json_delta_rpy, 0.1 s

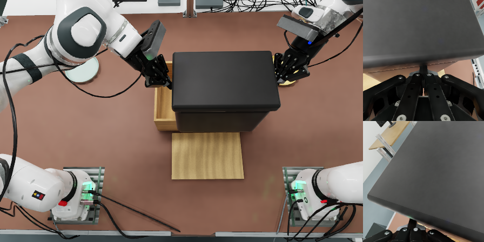R 282 -252 417, -58 50 -64, 82 36 -45, 0. L 285 74 416, -31 -60 -74, -95 19 25, 1. Camera -42 28 1025, 32 2 -95, -1 -100 -2

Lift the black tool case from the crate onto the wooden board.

{"right": {"position": {"x": -13.3, "y": 0.4, "z": 0.1}, "grip": 0.00}, "left": {"position": {"x": -13.3, "y": 1.2, "z": 0.2}, "grip": 0.00}}
